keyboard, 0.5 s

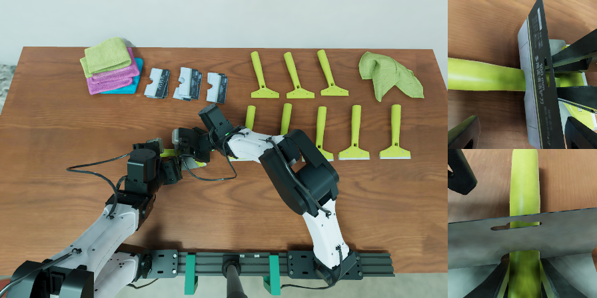R -126 775 269, -79 61 -5, -5 2 100, 23. L -155 737 222, 20 73 65, 95 -32 6, 61. Camera 794, 1 94 34, 100 -1 0

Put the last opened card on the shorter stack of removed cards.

R> x23 L> a1 r2 w9 x31
